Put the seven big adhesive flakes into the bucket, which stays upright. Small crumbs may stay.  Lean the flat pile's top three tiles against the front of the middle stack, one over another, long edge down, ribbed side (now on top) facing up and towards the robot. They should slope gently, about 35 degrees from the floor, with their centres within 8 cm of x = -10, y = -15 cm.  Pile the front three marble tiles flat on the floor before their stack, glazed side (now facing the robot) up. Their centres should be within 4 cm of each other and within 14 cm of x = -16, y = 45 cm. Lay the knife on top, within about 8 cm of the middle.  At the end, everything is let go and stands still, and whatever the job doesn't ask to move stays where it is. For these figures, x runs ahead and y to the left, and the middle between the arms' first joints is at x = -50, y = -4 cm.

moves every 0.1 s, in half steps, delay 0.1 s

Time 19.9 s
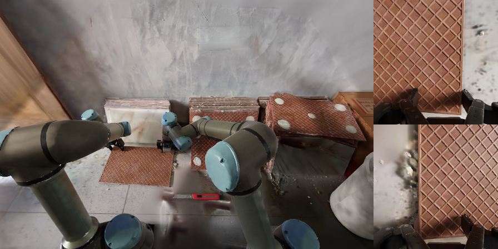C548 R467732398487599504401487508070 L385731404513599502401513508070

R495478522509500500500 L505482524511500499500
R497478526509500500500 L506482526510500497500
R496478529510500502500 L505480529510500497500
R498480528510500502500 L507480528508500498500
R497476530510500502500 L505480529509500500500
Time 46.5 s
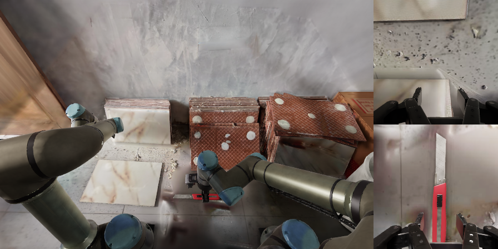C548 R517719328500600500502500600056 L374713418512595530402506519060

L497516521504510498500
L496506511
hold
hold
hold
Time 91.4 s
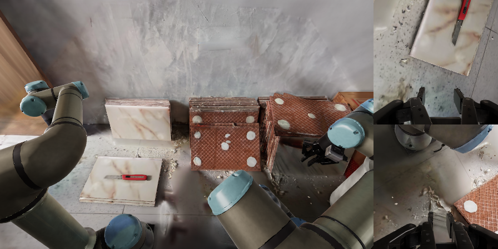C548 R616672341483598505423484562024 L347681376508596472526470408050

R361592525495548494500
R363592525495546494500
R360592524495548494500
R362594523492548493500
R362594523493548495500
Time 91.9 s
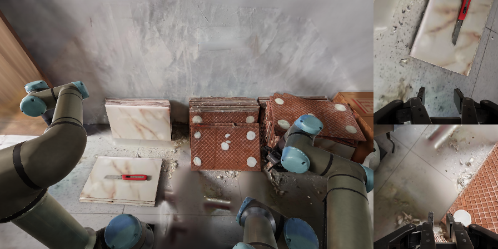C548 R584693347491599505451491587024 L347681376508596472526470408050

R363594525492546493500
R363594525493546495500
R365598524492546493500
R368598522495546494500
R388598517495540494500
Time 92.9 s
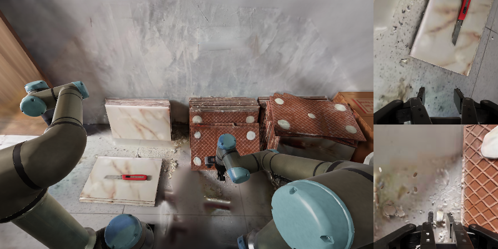C548 R539731355500600500504500600024 L347681376508596472526470408050

R500510500
R500508500
R499504498
hold
hold
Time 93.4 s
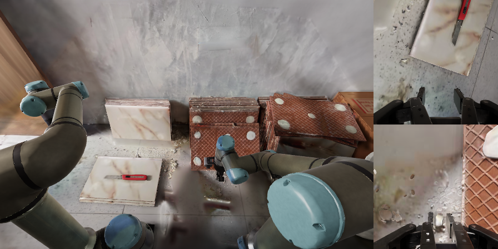C548 R539732355500600500504500600024 L347681376508596472526470408050

hold
R500502500500500500476
R500502500500500500476
R500500500500500500476
R502500499500500500488
R502500499500500500488
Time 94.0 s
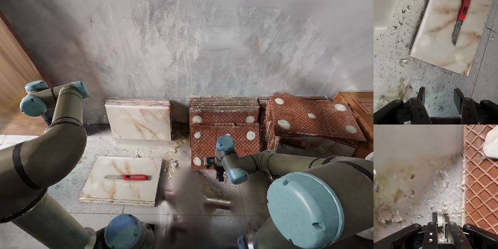C548 R539732355500600500504500600011 L347681376508596472526470408050

R500500500500500500488
R500492500
R500486500
R501464502
R499446503
R500456504
R499480503
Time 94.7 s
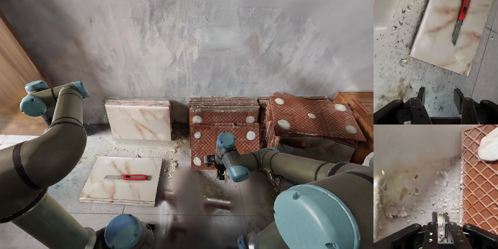C548 R539725355500600500504500600011 L347681376508596472526470408050

hold
hold
R509486500501496502490
R519470498503492501490
R549436492504482503490
R573414486504472503490
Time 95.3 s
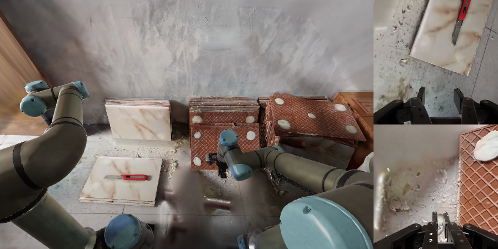C548 R542720355500600501499499600011 L347681376508596472526470408050

R609402482505462506490
R625406477505456506490
R637410475506452508490
R636412474505452506490
R640412476508452507490
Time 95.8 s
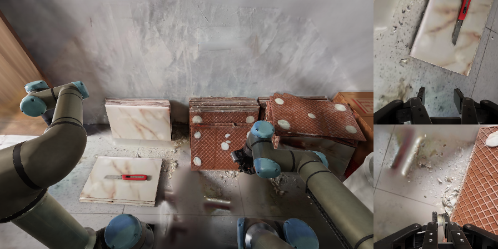C548 R570698349493600503466495594011 L347681376508596472526470408050

R640412476508452507490
R640412476508452507490
R639412475507452505490
R639412475507452505490
R639412475505452506490
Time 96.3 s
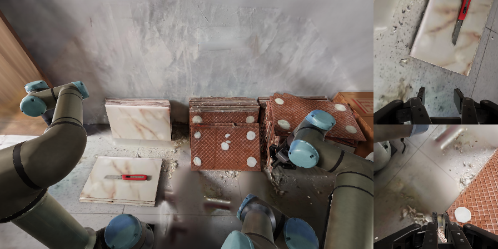C548 R602679344487599505434487574011 L347681376508596472526470408050

R639414475506452508490
R641414474506452508490
R641414474508452507490
R639414475505452506490
R642420471505452506490
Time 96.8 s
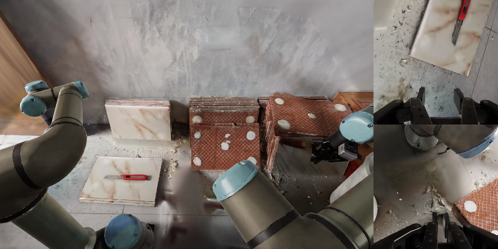C548 R633659338479598503412480543011 L347681376508596472526470408050

R646426467505450506490
R649440459508446507490
R651450453508444507490
R653464448507442510490
R656470446507440510490
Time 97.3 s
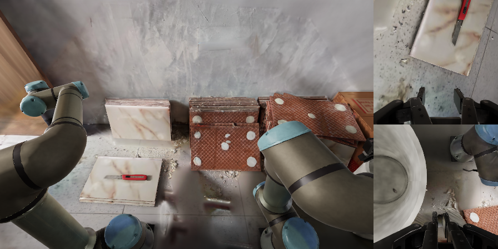C548 R667645329473596498404473502011 L347681376508596472526470408050

R646500449506444508490
R638526455507448505490
R596584473504466505490
R568622489504478503490
R530658503501494502490
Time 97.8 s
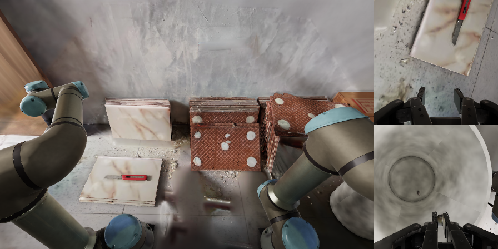C548 R694656321470595493410469468011 L347681376508596472526470408050

R521662507
R509666509
R508666512
R493658508
R479648503
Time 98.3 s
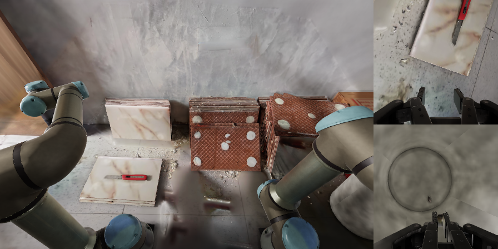C548 R697693322470595493411469467011 L347681376508596472526470408050

R464626500
R462614499
R470584499
R481566498
R493546499
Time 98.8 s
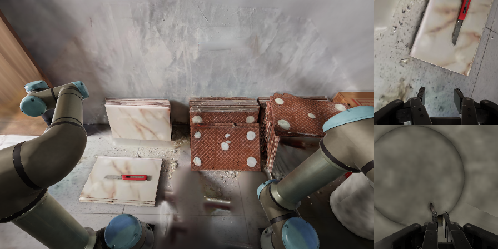C548 R690716322470595493411469467011 L347681376508596472526470408050

R496542500
R500524500500500500514
R500510500500500500512
R500500500500500500512
R498500501500500500505
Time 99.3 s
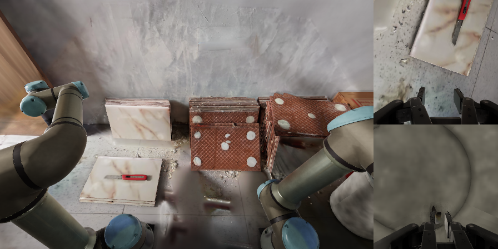C548 R690721322470595493411469467024 L347681376508596472526470408050

hold
hold
hold
hold
hold
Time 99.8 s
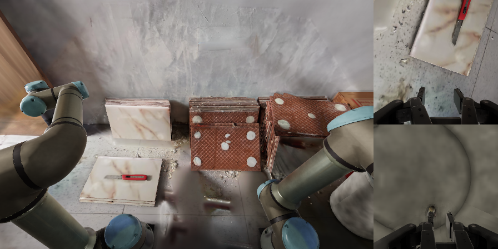C548 R690721322470595493411469467023 L347681376508596472526470408050

R500482500
R502466499
R519422502
R535394503
R544358503
R539346499
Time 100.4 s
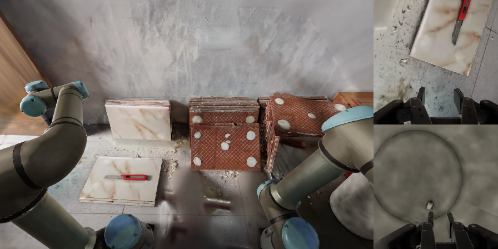C548 R694704323470595493411469467023 L347681376508596472526470408050

R522332491
R505332487
R490332485
R489332486
R473340486
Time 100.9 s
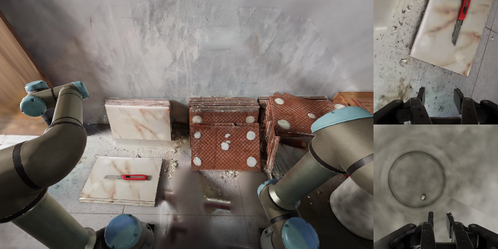C548 R695666321470595493411469467023 L347681376508596472526470408050

R459346489
R416394501500504496508
R385434510501506493508
R350490522500508491508
R343510525500508491500
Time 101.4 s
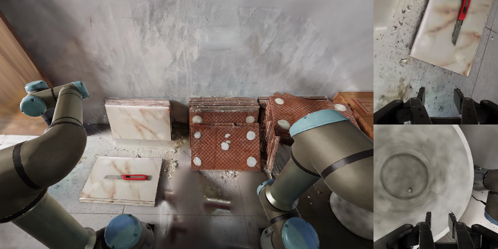C548 R675644321473596494409472470031 L347681376508596472526470408050

R340534527500508491500
R341540524502508490500
R347556519502506490500
R350568515502506490500
R357582512501506493500
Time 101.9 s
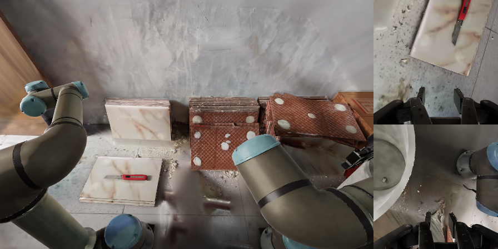C548 R639655326480598496405480475031 L347681376508596472526470408050

R360590510501508493500
R364594508501508493500
R362594509500506491500
R362592509500506491500
R362594509501506493500
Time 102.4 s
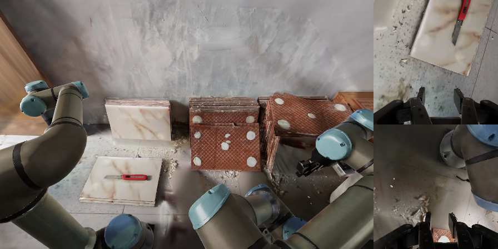C548 R607676329486599497403486480031 L347681376508596472526470408050

R364594508501508493500
R362594509501506493500
R361592508500506491500
R361594508501506493500
R363594507501508493500
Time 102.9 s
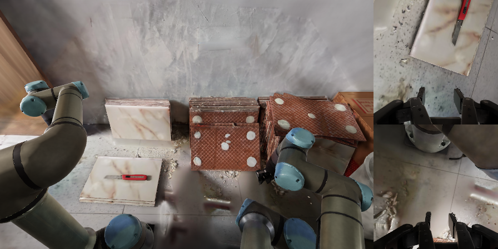C548 R576697331492600499401492485031 L347681376508596472526470408050

R363596507501508493500
R363598507500506491500
R365600506500506491500
R387600506499506494500
R406598504499506494500
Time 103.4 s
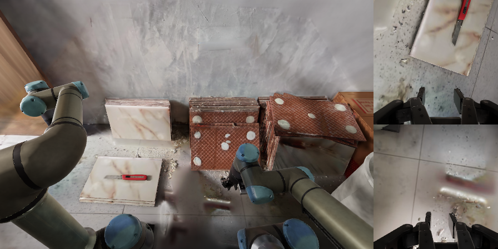C548 R545719333498600500400498490031 L347681376508596472526470408050

R441578502
R460558500
R487530504
R496522500
R502510499
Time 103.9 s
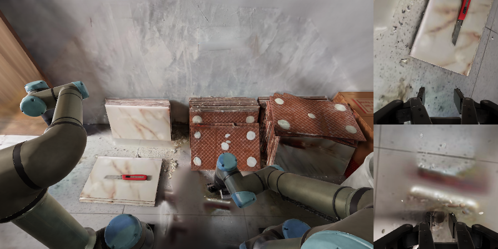C548 R537731333500600500400500492031 L347681376508596472526470408050

R502508499
R500504500
hold
hold
hold
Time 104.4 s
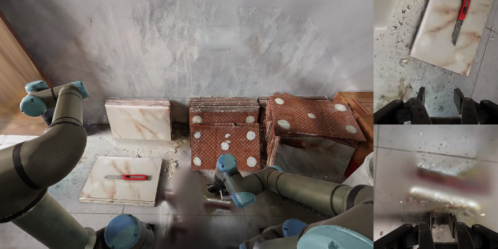C548 R537732333500600500400500492031 L347681376508596472526470408050

hold
R501500502500500500468
R500500500500500500468
R500500500500500500469
R500500500500500500483
R500500500500500500483
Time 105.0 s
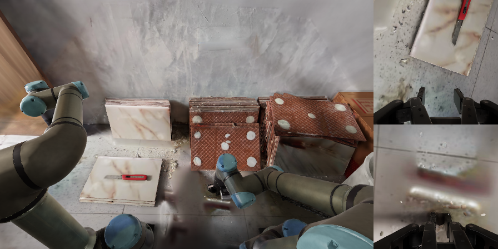C548 R537732333500600500400500492017 L347681376508596472526470408050

R500500500500500500483
R500492500
R501486502
R501464502
R501448502
R500458500
R500482500
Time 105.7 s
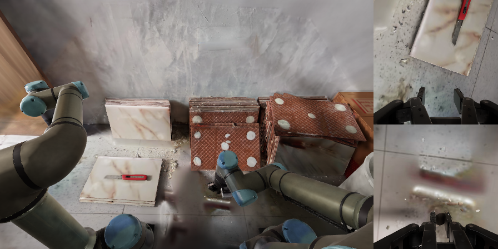C548 R537725333500600500400500492017 L347681376508596472526470408050

hold
hold
R509486500
R517472498
R548436499501498502490
R573412495500496504490
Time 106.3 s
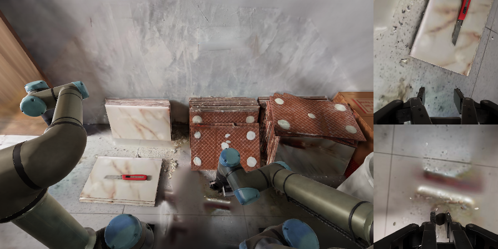C548 R540720332500600499400500492017 L347681376508596472526470408050

R606396495501494506490
R624402493500494509490
R637408493500494509490
R639410492500494509490
R639410492499492507490
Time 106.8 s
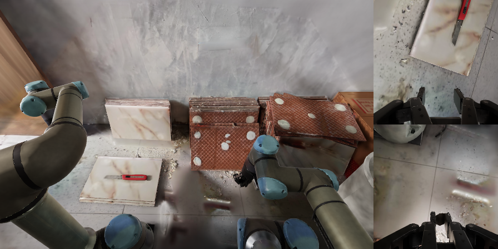C548 R568698331494600499401493487017 L347681376508596472526470408050

R639410492500492509490
R639412492500492509490
R638412491502494508490
R638412491501494506490
R640412490499494507490
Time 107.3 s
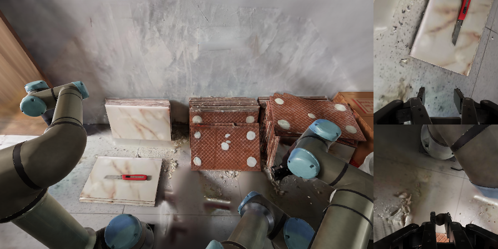C548 R599678329488599498403488481017 L347681376508596472526470408050

R641412492497494508490
R641412492498494510490
R641414492500494509490
R640414490500492509490
R643422488499492507490
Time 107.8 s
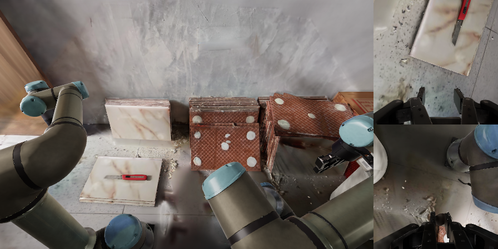C548 R632658327481598497405481476017 L347681376508596472526470408050

R646428484499492507490
R653444481500494509490
R656454477498492510490
R659468474498492510490
R659472474498492510490
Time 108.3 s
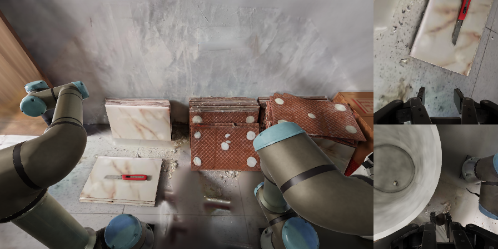C548 R666645323475597494408474471017 L347681376508596472526470408050

R651502476500494509490
R640528481500494509490
R598586492500496504490
R566622503499496503490
R529658510
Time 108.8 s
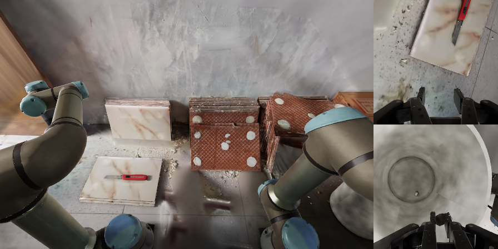C548 R694656320470595493410470467017 L347681376508596472526470408050

R522662514
R511666513
R507666514
R492656511
R477646507
